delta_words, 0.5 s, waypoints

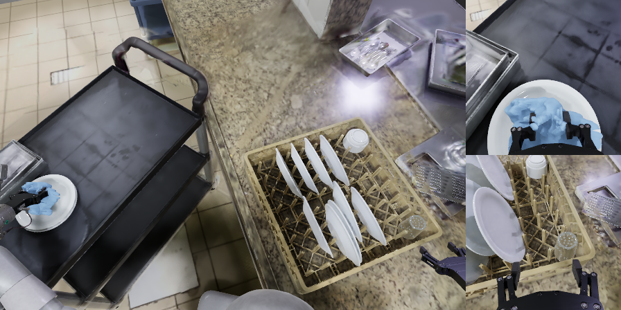R 547 811 162, -10 58 81, 99 -3 15, 71. L -638 896 364, 0 67 74, 100 0 0, 36. Camera 1041, 0 87 49, 100 0 0

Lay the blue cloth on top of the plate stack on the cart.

L left 6 down 22 away 4 tipaway 0 close 36
